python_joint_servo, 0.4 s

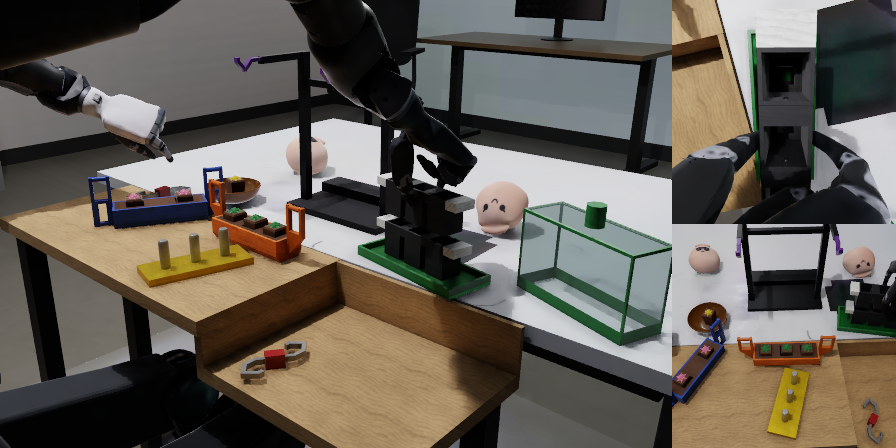R joints -99 -30 139 28 84 21 -12, 608 -228 112, 3 16 -99, 98 -19 0, 35, tips -4 92 169, -5 145 185, -15 93 120, -33 96 122, -55 97 119. L joints -63 63 -85 32 67 -21 41, 535 342 82, 58 14 -81, 24 -97 0, 34, tips -1 109 159, -1 165 168, 8 104 106, 27 105 107, 46 109 110. Camera -155 -801 418, 67 66 -34, 70 -72 -1
right.servo_j([-1.724, -0.519, 2.421, 0.495, 1.465, 0.362, -0.208])
right.gripper.move(0.035)
right.move_thumb(-0.004, 0.092, 0.169)
right.move_index(-0.005, 0.145, 0.185)
right.move_middle(-0.015, 0.093, 0.120)
right.move_ring(-0.033, 0.096, 0.122)
right.move_little(-0.055, 0.097, 0.119)
left.servo_j([-1.092, 1.101, -1.487, 0.557, 1.178, -0.369, 0.708])
left.gripper.move(0.034)
left.move_thumb(-0.001, 0.109, 0.159)
left.move_index(-0.001, 0.165, 0.168)
left.move_middle(0.008, 0.104, 0.106)
left.move_ring(0.027, 0.105, 0.107)
left.move_little(0.046, 0.109, 0.110)

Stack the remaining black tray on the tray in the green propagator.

right.servo_j([-1.697, -0.505, 2.421, 0.515, 1.466, 0.358, -0.204])
right.gripper.move(0.000)
left.move_index(-0.001, 0.166, 0.168)
